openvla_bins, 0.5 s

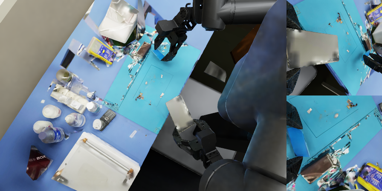R 74 -192 876, -42 42 80, -45 -86 22, 60. L 171 115 783, -28 -50 82, 92 -38 8, 81. Camera 869, 0 -18 -98

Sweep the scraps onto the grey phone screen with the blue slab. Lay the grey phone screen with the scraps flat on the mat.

124 134 126 127 127 129 50 196 86 168 128 138 176 108
